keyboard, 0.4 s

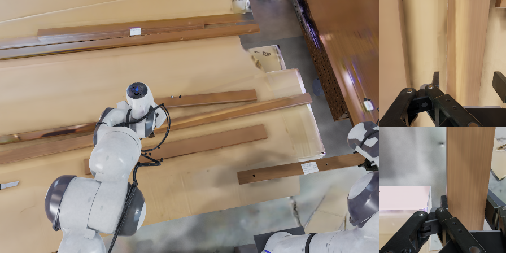R 663 1148 302, 0 100 -1, 16 -1 -99, 49. L -170 1219 464, 0 100 0, -21 0 98, 70. Camera 1260, 0 93 36, 100 0 0

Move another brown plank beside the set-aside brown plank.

R> x40 L> f13 s3
